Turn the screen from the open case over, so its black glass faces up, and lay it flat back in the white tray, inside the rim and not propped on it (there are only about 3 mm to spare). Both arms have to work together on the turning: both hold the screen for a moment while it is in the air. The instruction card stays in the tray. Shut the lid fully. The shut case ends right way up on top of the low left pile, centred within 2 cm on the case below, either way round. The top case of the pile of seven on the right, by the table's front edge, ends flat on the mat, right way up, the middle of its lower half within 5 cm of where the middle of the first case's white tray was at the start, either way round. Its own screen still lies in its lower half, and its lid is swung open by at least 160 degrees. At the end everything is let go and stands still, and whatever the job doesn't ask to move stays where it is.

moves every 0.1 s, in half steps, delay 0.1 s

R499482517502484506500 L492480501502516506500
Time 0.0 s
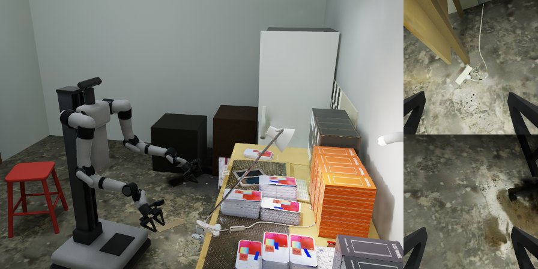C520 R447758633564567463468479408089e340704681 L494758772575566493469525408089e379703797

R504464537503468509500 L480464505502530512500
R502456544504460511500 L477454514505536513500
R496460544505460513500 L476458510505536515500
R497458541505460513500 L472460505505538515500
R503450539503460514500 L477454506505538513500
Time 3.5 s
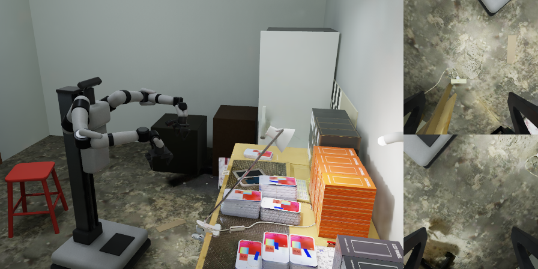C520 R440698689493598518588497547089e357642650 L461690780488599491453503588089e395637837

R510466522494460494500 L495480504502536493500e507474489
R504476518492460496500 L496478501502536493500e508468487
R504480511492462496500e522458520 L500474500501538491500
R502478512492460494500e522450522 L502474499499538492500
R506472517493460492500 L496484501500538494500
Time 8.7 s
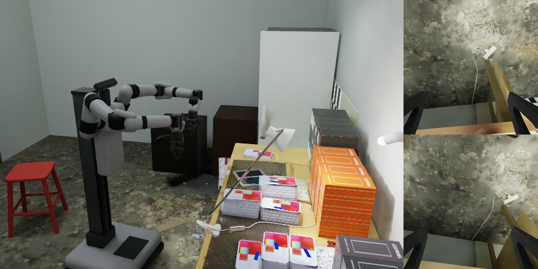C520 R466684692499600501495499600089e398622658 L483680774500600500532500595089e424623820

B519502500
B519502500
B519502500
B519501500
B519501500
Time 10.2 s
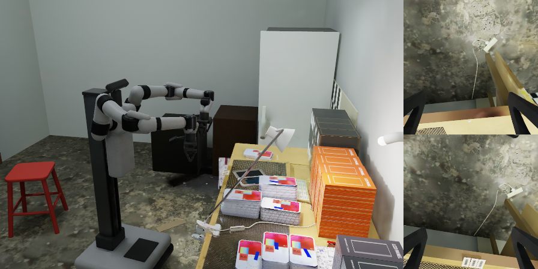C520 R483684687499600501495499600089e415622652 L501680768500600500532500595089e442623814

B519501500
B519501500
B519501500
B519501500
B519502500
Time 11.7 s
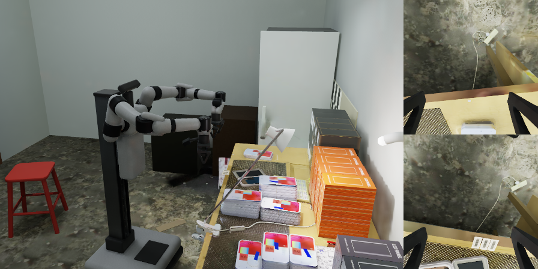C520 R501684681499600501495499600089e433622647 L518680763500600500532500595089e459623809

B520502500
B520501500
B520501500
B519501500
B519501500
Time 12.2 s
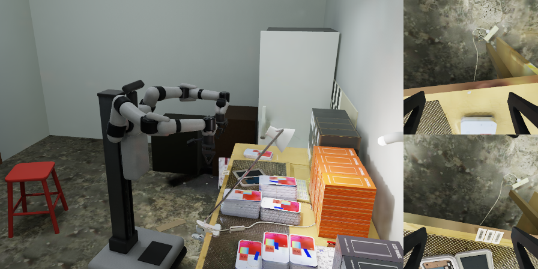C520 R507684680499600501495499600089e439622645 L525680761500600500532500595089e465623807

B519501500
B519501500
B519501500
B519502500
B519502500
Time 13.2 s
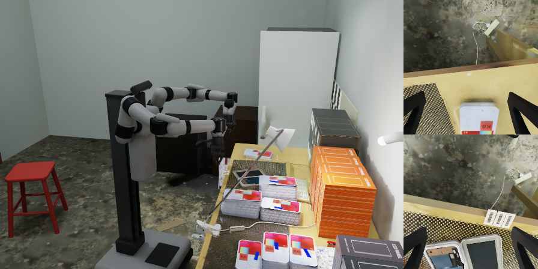C520 R519684676499600501495499600089e451622641 L536680757500600500532500595089e477623803

B519501500
B519501499
B519502500
B519502500
B519502500
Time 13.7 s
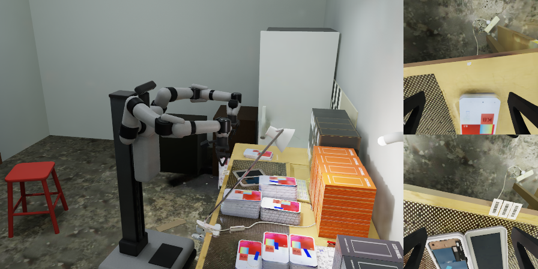C520 R525684674499600501495499600089e456622639 L542680755500600500532500595089e483623801

B519501500
B519501500
B519501500
B519501500
B519501500
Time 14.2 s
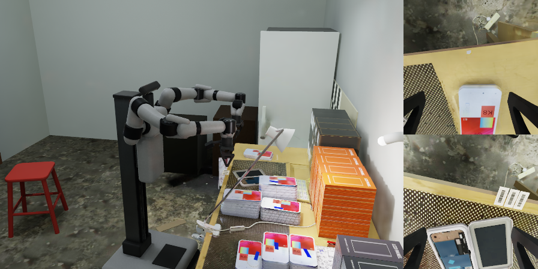C520 R530684672499600501495499600089e462622637 L548680753500600500532500595089e489623800

B519501500
B519501500
B519502500
B519502500
B519502500
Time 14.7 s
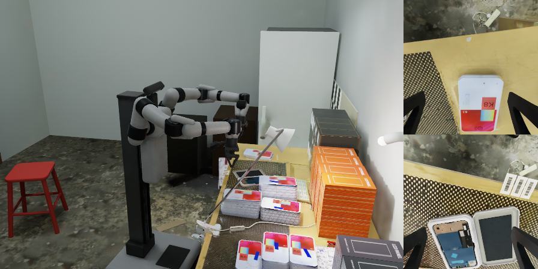C520 R536684670499600501495499600089e468622636 L554680751500600500532500595089e495623798

B519501500
B519501500
B519501500
B519501500
B519501500
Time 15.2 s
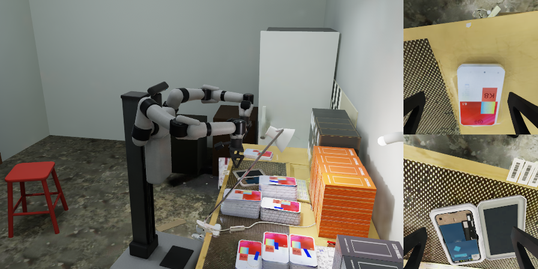C520 R542684668499600501495499600089e474622634 L560680750500600500532500595089e500623796

B519501500
B519502500
B519502500
B519502500
B519501500
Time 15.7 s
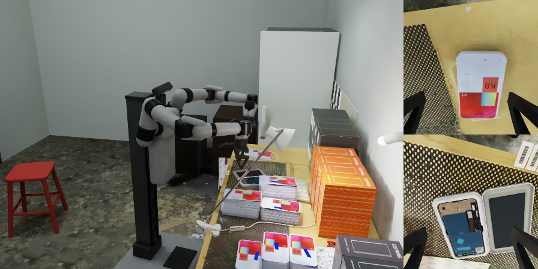C520 R548684667499600501495499600089e480622632 L566680748500600500532500595089e506623794

B519501500
B519501500
B519501500
B519501500
B514501500
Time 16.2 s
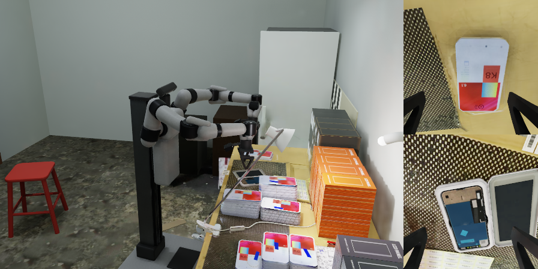C520 R554684665499600501495499600089e485622630 L571680746500600500532500595089e512623792

B510501500
B505501500
hold
hold
hold
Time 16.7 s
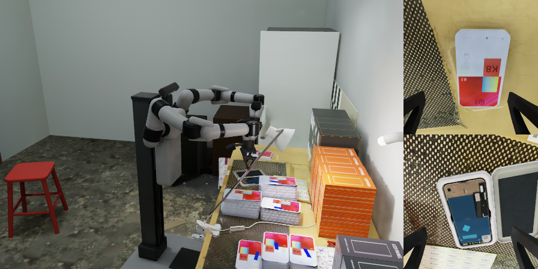C520 R557684664499600501495499600089e489623630 L574680745500600500532500595089e515623791

R520522502500490500494
R535544505500482500494
R533548510502482499500
R522550509501484502495
R523538505500488500495e528524533
R520534504500490500500e524514532
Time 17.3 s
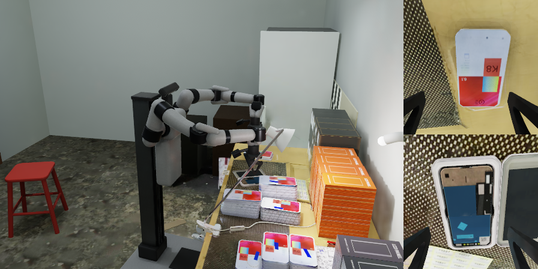C520 R564692664501600500483500599080e496630636 L574680745500600500532500595089e515623791

R514524510503490501500
R511514507503494501500
R503512503
R500510500
R499514503
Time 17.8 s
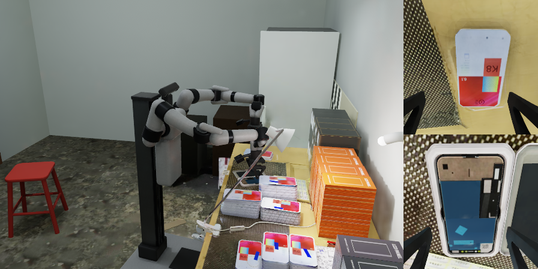C520 R567698664500600500479500598079e499632641 L574680745500600500532500595089e515623791

R501516502
R499520503
R501516502
R500510500
R501504502
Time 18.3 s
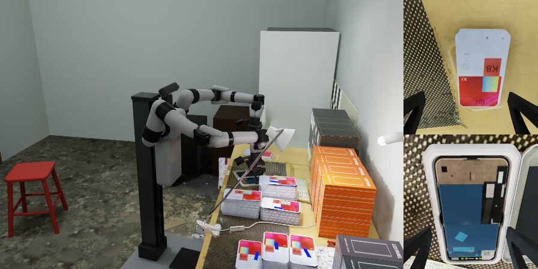C520 R567701664500600500478500598079e500634640 L574680745500600500532500595089e515623791

Re498492501
hold
hold
R504496499
hold
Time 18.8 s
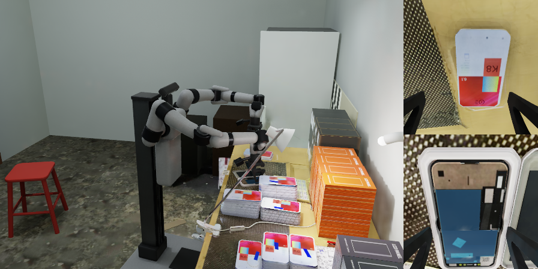C520 R566702665499600501478499598079e500634641 L574680745500600500532500595089e515623791

hold
hold
hold
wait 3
R503502501
R505506502
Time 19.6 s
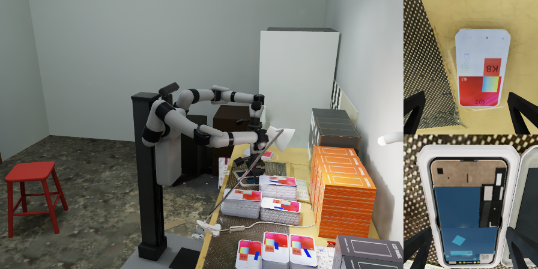C520 R567702665500600500478500598079e500634641 L574680745500600500532500595089e515623791

R501512504
R498516505
R496522499
R496524501e499500503
R495520504e499494503
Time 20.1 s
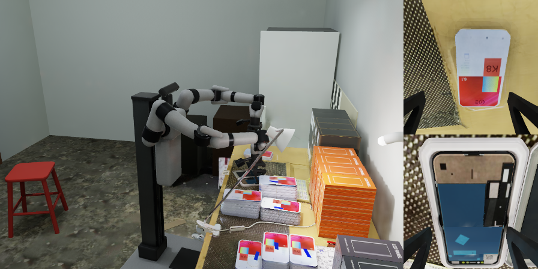C520 R568704664501600500479500598079e500635641 L574680745500600500532500595089e515623791

R496512501
hold
hold
hold
hold
R498500501500502500484
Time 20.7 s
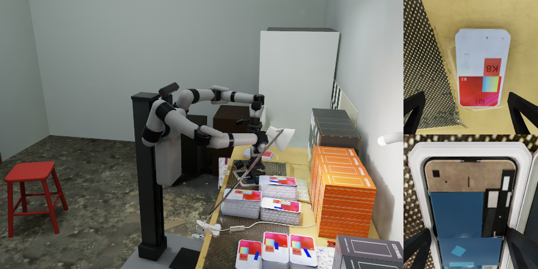C520 R567706665500600500478500598079e500635641 L574680745500600500532500595089e515623791

R498500501500502500484
R499498498500500500492
R499500498500500500492
R497502497501500502492
hold
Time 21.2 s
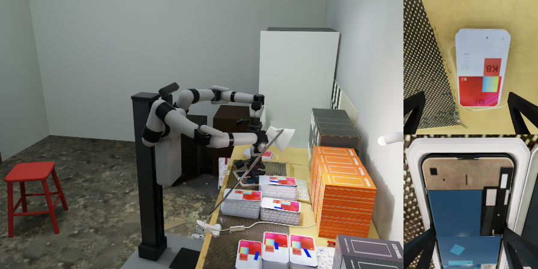C520 R567706665500600500479500598070e500634642 L574680745500600500532500595089e515623791

R498488501
R497476499
R494460502502500499490
R492450503504502499490
R491454499518506498490 Le497478492
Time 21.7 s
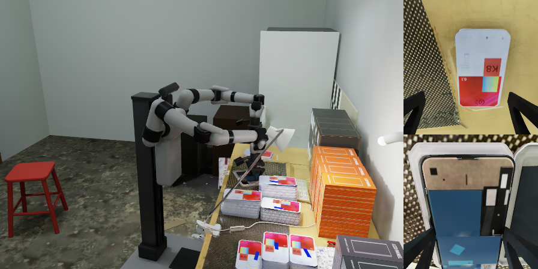C520 R566701667499600503478497598070e499631641 L574680745500600500532500595089e515623791

R491458503530510496490 Le497476491
R489468506537512498490e468486456 L495490479484500503500
R489478504535514498490e467490460 L483486457467500509500
R487484500531512498490 L468498450461502516500
R489476506535510496490 L466504457463502517500
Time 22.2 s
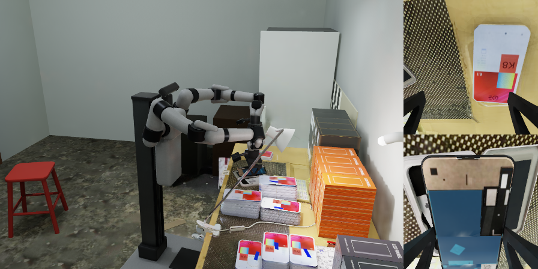C520 R563692669502596528485473595070e493628633 L573678739497599486532514594089e515622791

R490478508535510498490 L469500454463500515500
R487486505534512501490 L469498454463500515500
R488482508535512498490 L470500455463500517500
R490478508537512498490e468508469 L472502455463498517500
R487480506535512498490e469506472 L471500453462498517500
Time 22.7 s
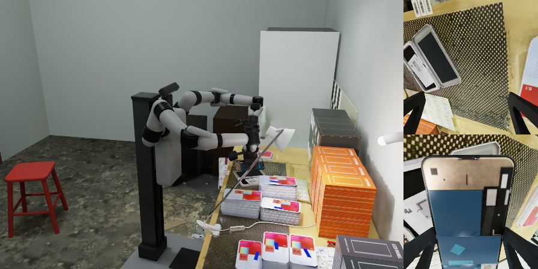C520 R560686672507583555491446584070e485631623 L566675726486588455530548583089e514628795

R489484504532510500490 L471500453462500517500
R488480508534510499490 L474504456463500517500
R490480508535512498490 L473502452463500515500
R489478506535512498490 L472500450463500515500
R491478505535512498490 L470502451463500517500
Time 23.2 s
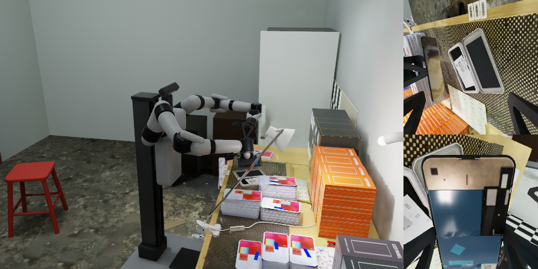C520 R557681674513565575496425566070e478634617 L560672714476565428523576561089e513639797

R489478506535510498490 L472500450462500517500
R489478506537510498490 L474498448461500516500
R489478506535512498490 L474498448461500516500
R489480506535512498490 L473496446459502516500
R489478506535510498490 L473496446459502516500e495568480
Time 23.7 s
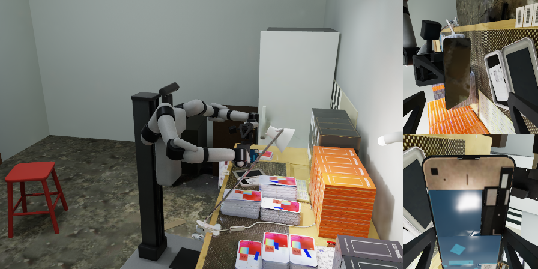C520 R554675676521540589499409541070e471641612 L554669703470536412513593534089e512654797

R491478503535510498490 L475494445459500516500e494568477
R494486502522508501490e478544491 L481494464476500510500
R496488501519508500490e478548493 L484496467480502509500
R492492503521506499490 L486492467479502507500
R489496504522506501490 L485492463475502508500
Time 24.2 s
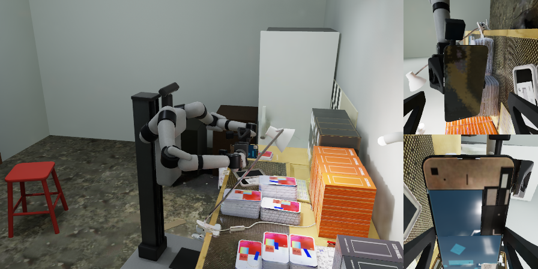C520 R552670677527519594498402520070e465649610 L549668694468511406504599510089e510667794

R496496499513504502490 L490498476485500505500
R497492499513504500490e487536500 L493498479492500503500
R498490501515504499490e485544501 L493496479
R493500504511502502490 L492498477
R492506507510502503490 L490500478496502501500
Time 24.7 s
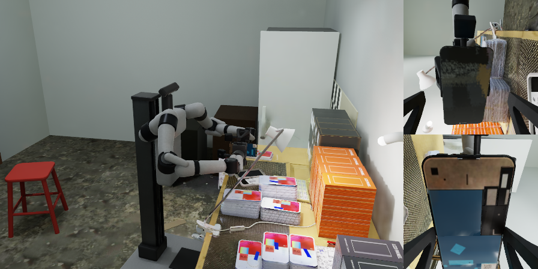C520 R551667677531506595498400507070e462656609 L547667689468502405501600502089e509673790

R496496506509502501490e489530504 L490502476
R497494503511504501490e487536505 L490502476
R498500501509504501490 L490504478496502501500
R496502506 L493502486
L494502489
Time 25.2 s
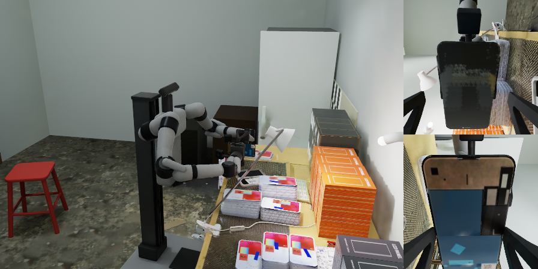C520 R550667678532501595499400501070e459661610 L546667686468501405501600501089e509675789

R504498499 L495502491
L495502491
L495502491
L495502491
L498498494
hold
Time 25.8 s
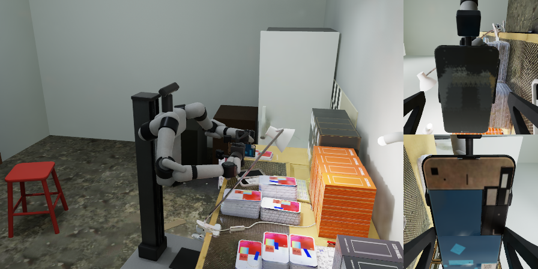C520 R550667678533500595499400500070e459661610 L546667685468500405500600500089e509676788

hold
hold
hold
hold
L496502493
L492502488
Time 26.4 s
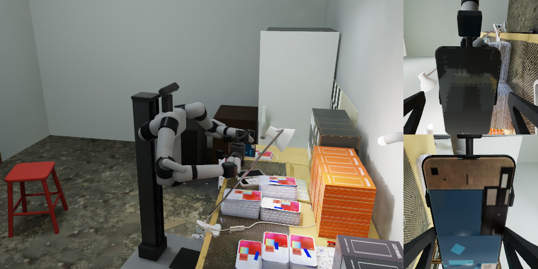C520 R550667678533500595499400500070e459661610 L545667685468500405500600500089e510675788

L490502484
L490500484
L493502486
L494502487
L493502486
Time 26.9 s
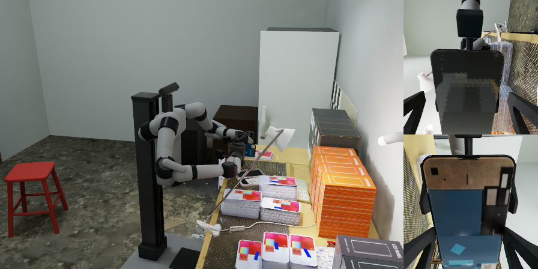C520 R550667678533500595499400500070e459661610 L544667681468499405499600499089e510677787

L491500486
L493500492499500498473
L497500497499500498473
L500500500500500500485
L500500500500500500493
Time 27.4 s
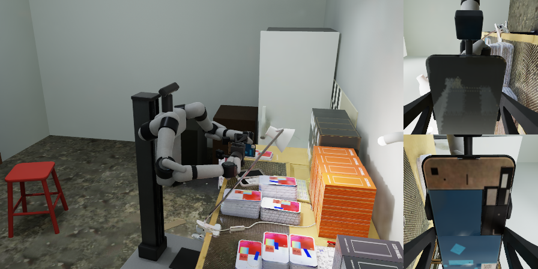C520 R550667678533500595499400500070e459661610 L543667679468499405500600499070e510678786

L500500500500500500493
L500500500500500500493
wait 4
R498500501500500500521
R498500501500498500521
R500500500500500500516
hold
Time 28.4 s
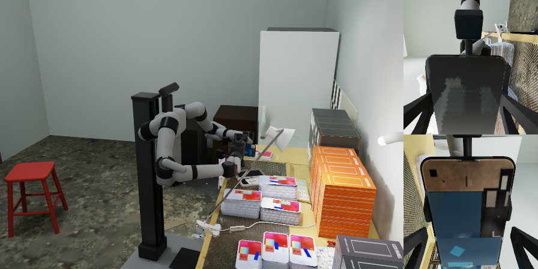C520 R550667679532499595499400500088e459661610 L543667679468499405501600499070e510678785

hold
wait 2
R488502472
R479502444496500501500
R481502445
R483506444486504503500e472488486 L507510496515496499490
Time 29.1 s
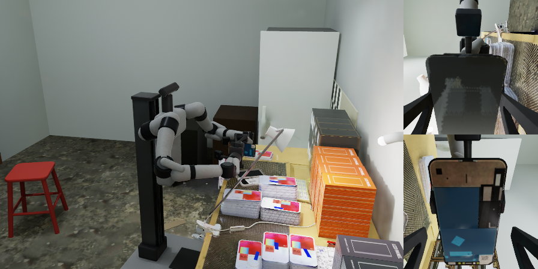C520 R548667673532501595499400501089e457659608 L543667679468499405500600499070e510677786

R475508441476504504500e464476483 L511518490531492498490
R472518436467506507500 L514518487539490495490
R471520440463506509500 L514512487537490496490
R474514441460506507500 L515516488537490498490
R475506441460506505500 L513516489537492496490
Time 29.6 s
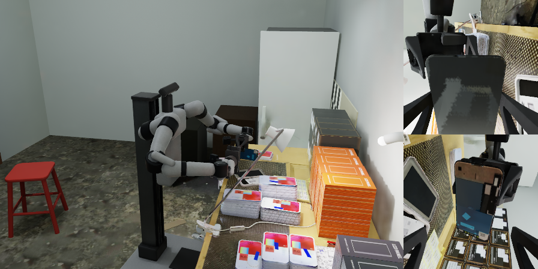C520 R542671659537523590505403522089e449651604 L546673676475525406500597526070e513668789

R475504441460508505500 L515512488536492494490
R475508441460508505500 L514512487537490496490
R479508438460508505500 L514514487537490498490
R480510435460508505500 L514512487537490496490
R478510436458508506500 L514512485535490497490
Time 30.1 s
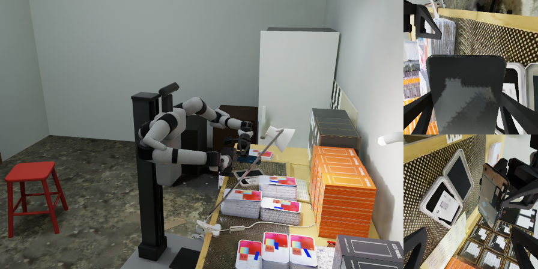C520 R536674645539552576513415551089e441635603 L551679674484556419498582557070e517658789

R478510436458508506500 L511508483535492497490
R478508436457508504500 L511508482535492497490
R478510436458510506500 L515508482535490497490
R477510434458510506500 L518514483535490497490
R479508433460508505500 L518514483535490497490
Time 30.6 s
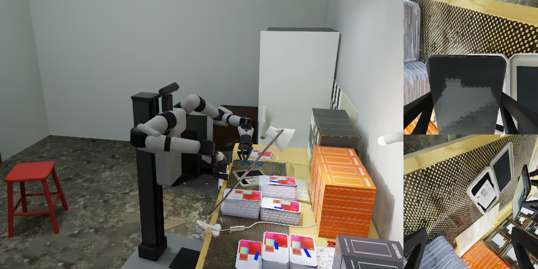C520 R531676630540576552521437575089e434622605 L553684671491579440493560580070e523653782

R477510434460508505500 L519512483537490496490
R478508436460508505500 L518510483537490496490
R474508437458508506500 L517510482536492494490
R475510434458508506500 L517512482534492495490
R473508435460508507500 L517512482535490497490
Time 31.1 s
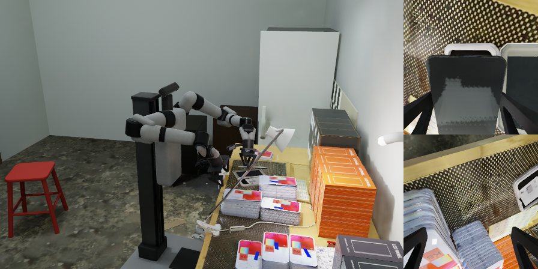C520 R525679616538590522529466590089e429614608 L557689668497595468487531594070e528649770

R476508436462508507500 L516512484535490497490e520446434
R484504461476506504500 L510502486522494497490e512438456
R486502467478504503500 L513494487515496495490
R487502462476504504500 L513498487515494495490
R487502462475504502500 L506514492518496498490e503464459
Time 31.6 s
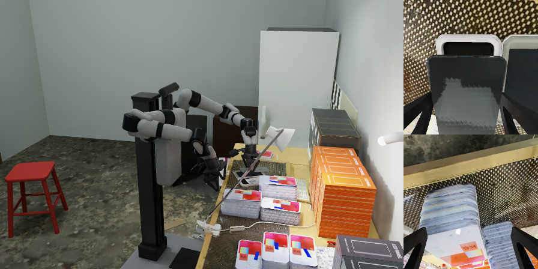C520 R520681605534594498535489593089e427609610 L560692665500600491481509598070e532641758

R490500470482504502500 L504510492515498499490e500456464
R492498484490502501500 L510500492506496498490
R499496490 L507498491
R500496494 L501512496e497476491
R501498496 L502518499e497472491
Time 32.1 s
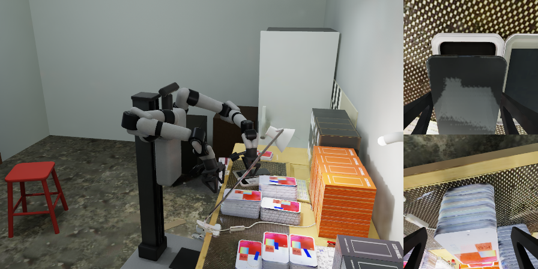C520 R519682601532594489536498593089e426607611 L560696664501600499479501598070e532636752

R500498494 L504510499
R501498496 L506500492
L502502495
L501502497e497488492
Le498488494
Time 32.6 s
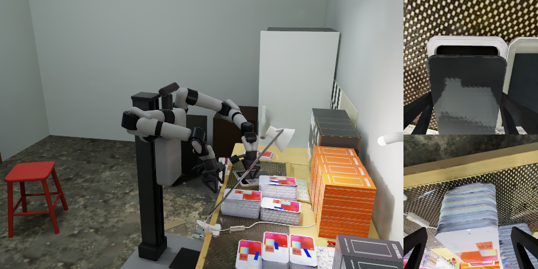C520 R519682600533594489536499593089e426607611 L561699664501600499479501598070e532634751

L504496499
L502494495
L503496497
L503496497
L504496499
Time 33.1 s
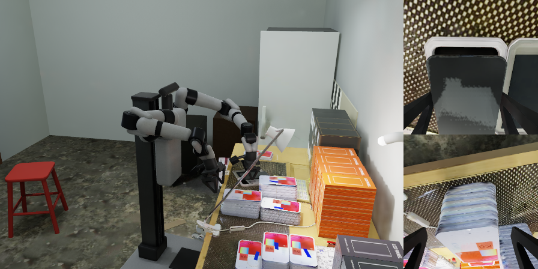C520 R519682600533594488536499593089e426607611 L561700665501600500479500598070e532633751

hold
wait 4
R506514498 L497504499
R511524496 L497506497
R509524497 L497508499
R511524501500502500500 L498518501e497490491
